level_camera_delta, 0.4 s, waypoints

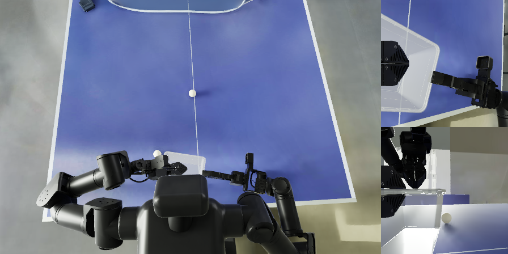R 49 1153 154, -99 0 15, 0 100 0, 9. L -49 1131 172, 71 69 12, 15 2 -99, 0. Camera 1277, -1 95 31, 100 1 0

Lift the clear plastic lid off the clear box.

R499494500500500497491 L496507497498500502500
